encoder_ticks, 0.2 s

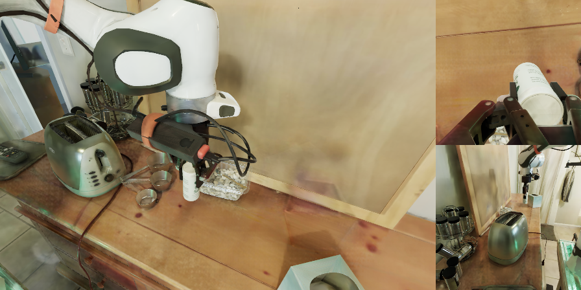R joints -2 -1 -41 -119 -1 117 -41, 393 -371 191, -1 0 -100, 2 100 0, 41. Camera 95 -571 544, 74 34 -58, 46 -89 6
2021,2033,1587,698,2036,3385,1585,41

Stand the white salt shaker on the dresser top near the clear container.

1987,2135,1569,771,2116,3394,1482,1
